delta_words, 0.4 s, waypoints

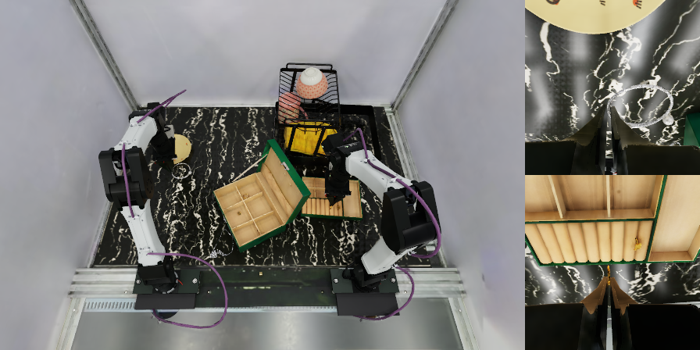R 223 875 412, 1 100 7, 100 0 -10, 3. L -345 885 552, 0 100 6, 99 -1 15, 3. Camera 955, -1 86 51, 100 1 0

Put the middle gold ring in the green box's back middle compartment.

R left 34 up 93 near 96 tipaway 11 ccw 6 tipleft 1 close 3 L left 1 up 3 away 2 ccw 2 close 3
